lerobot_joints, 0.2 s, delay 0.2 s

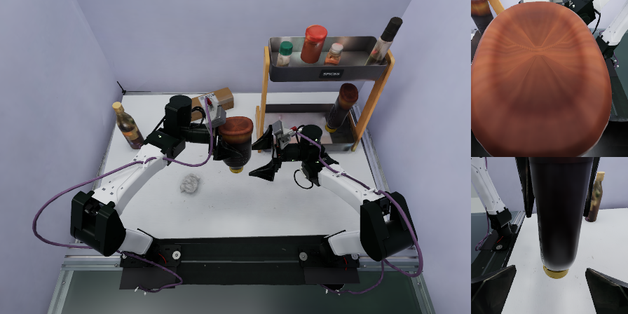R joints 21 79 44 26 -70 -5, 256 -35 228, -1 100 -3, 100 1 -7, 94. L joints -28 82 69 -5 64 15, 268 6 302, -1 -99 -11, -100 1 3, 60. Camera -161 19 949, 51 0 -86, 0 -100 0
{"right_j1.pos": 20.6, "right_j2.pos": 79.4, "right_j3.pos": 44.4, "right_j4.pos": 25.6, "right_j5.pos": -69.8, "right_j6.pos": -4.5, "right_grip.pos": 99, "left_j1.pos": -27.7, "left_j2.pos": 81.7, "left_j3.pos": 68.9, "left_j4.pos": -5.4, "left_j5.pos": 64.3, "left_j6.pos": 14.9, "left_grip.pos": 63}

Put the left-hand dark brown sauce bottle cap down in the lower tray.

{"right_j1.pos": 25.8, "right_j2.pos": 82.9, "right_j3.pos": 47.6, "right_j4.pos": 30.0, "right_j5.pos": -63.4, "right_j6.pos": -2.2, "right_grip.pos": 100, "left_j1.pos": -27.8, "left_j2.pos": 81.4, "left_j3.pos": 68.8, "left_j4.pos": -4.9, "left_j5.pos": 64.1, "left_j6.pos": 14.7, "left_grip.pos": 20}
